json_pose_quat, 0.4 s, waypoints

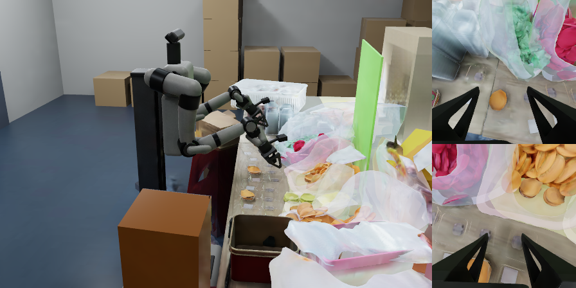R 503 -7 69, 56 17 -81, 31 -95 2, 64. L 447 404 141, 69 12 -71, 17 -99 0, 89. Base. Camera 404 -1853 833, -9 93 -34, 99 10 0
{"right": {"position": [0.503, -0.007, 0.069], "rotation": [0.041, -0.940, -0.153, -0.303], "gripper": 0.064}, "left": {"position": [0.447, 0.404, 0.141], "rotation": [0.035, -0.921, -0.079, -0.379], "gripper": 0.089}, "base": [0.000, 0.000, 0.000]}

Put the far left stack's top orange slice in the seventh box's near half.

{"right": {"position": [0.592, -0.030, 0.066], "rotation": [0.027, -0.931, -0.079, -0.356], "gripper": 0.069}, "left": {"position": [0.447, 0.404, 0.140], "rotation": [0.035, -0.921, -0.078, -0.379]}, "base": [0.000, 0.000, -0.001]}
